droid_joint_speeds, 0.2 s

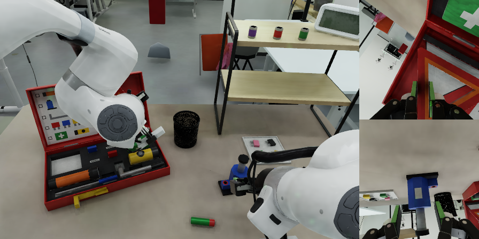R joints 29 -31 11 -171 -94 163 -59, 318 -170 78, 70 12 -71, -17 99 1, 62. L joints -3 0 -29 -136 108 145 17, 559 151 143, 87 8 -48, -35 79 -50, 18. Camera -83 26 582, 79 -4 -61, -2 -100 3

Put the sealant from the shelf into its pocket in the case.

[-0.01, 0.00, 0.01, 0.00, 0.00, 0.00, 0.00, 0.25, 0.01, 0.02, 0.00, 0.01, 0.02, 0.00, -0.01, 1.00]
